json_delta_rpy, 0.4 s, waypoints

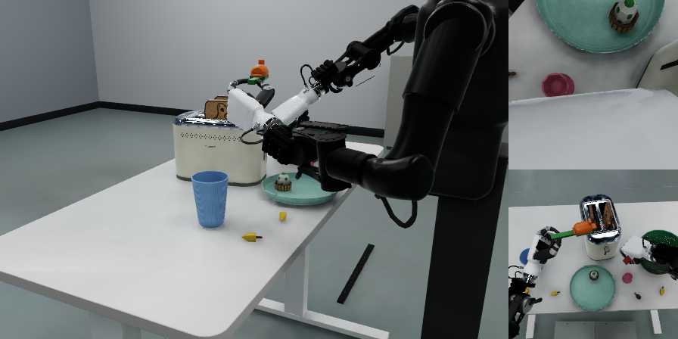R 456 -129 39, -19 31 -93, 78 63 5, 25, tips -45 122 184, -47 169 202, -49 123 148, -68 130 137, -88 137 128. L 439 120 256, 17 -74 65, 95 30 8, 14, tips 37 116 189, 39 168 200, 43 125 148, 65 130 141, 85 134 133. Camera -102 1095 403, 46 -83 -31, -88 -48 0

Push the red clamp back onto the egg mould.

{"right": {"position": {"x": -4.5, "y": 3.9, "z": 53.6}, "rotation": {"roll": 24.1, "pitch": 10.6, "yaw": -7.9}, "grip": 0.00, "thumb": {"thumb_x": 0.0, "thumb_y": -0.8, "thumb_z": 0.4}}, "left": {"position": {"x": 8.0, "y": -2.0, "z": -3.5}, "rotation": {"roll": -7.6, "pitch": 0.0, "yaw": -6.5}, "grip": 0.00, "thumb": {"thumb_x": -0.1, "thumb_y": -0.3, "thumb_z": 0.1}, "index": {"index_x": 0.0, "index_y": -0.6, "index_z": -0.1}}}
